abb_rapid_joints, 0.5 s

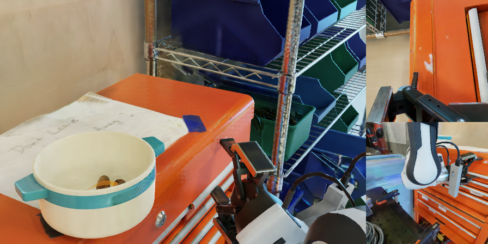R joints 0 40 5 -131 -146 87 89, 656 -97 259, 85 -51 16, 21 3 -98, 89. Camera 346 432 619, 53 -74 -43, -81 -58 0
MoveAbsJ [-0.1,40.3,4.9,-131.1,-146.4,87.1,89.5], vmax, fine, tool0;
g_MoveTo 88.6;

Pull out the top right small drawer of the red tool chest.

MoveAbsJ [0.8,36.2,4.5,-141.7,-145.1,81.7,93.7], vmax, fine, tool0;
